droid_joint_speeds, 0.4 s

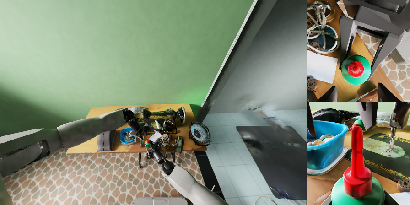R joints 0 -21 50 91 -15 7 -11, 467 101 46, 79 60 -13, 61 -79 0, 42. L joints 61 51 -90 -93 17 -1 65, 482 127 117, -30 -49 -82, -85 52 0, 42. Torso joints -275. Base. Camera 156 61 788, 71 0 -70, 0 -100 0

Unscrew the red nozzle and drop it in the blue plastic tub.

[0.00, 0.00, 0.00, 0.00, 0.00, 0.00, 0.00, 1.00, -0.06, -0.08, -0.03, 0.06, -0.04, -0.01, -0.07, 0.53, 0.000, 0.000, 0.000, 0.000]
